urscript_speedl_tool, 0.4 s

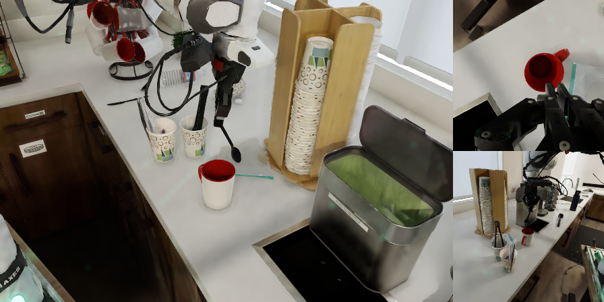R -11 487 758, -15 99 -1, -3 1 100, 6. Camera 749, 1 61 80, 100 -1 0

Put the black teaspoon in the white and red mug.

speedl(in_tool([0.001, 0.000, 0.000, 0.00, 0.00, 0.00]), a=5)
rq_move(254)
